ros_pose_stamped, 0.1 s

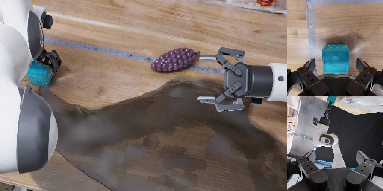R 595 -17 233, -17 99 1, -93 -15 -34, 85. L 631 437 58, 0 1 -100, 0 -100 -1, 85. Camera 107 11 1045, 45 10 -89, 22 -98 0
right_pose: {position: {x: 0.5951, y: -0.0166, z: 0.2331}, orientation: {x: -0.608, y: 0.356, z: 0.456, w: 0.544}}
right_gripper: {position: 0.0846}
left_pose: {position: {x: 0.6309, y: 0.4371, z: 0.0575}, orientation: {x: -1.000, y: -0.001, z: 0.002, w: 0.004}}
left_gripper: {position: 0.0847}

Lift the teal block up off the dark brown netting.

right_gripper: {position: 0.0849}
left_pose: {position: {x: 0.6326, y: 0.4381, z: 0.0493}, orientation: {x: -1.000, y: 0.001, z: 0.000, w: 0.001}}
left_gripper: {position: 0.0850}
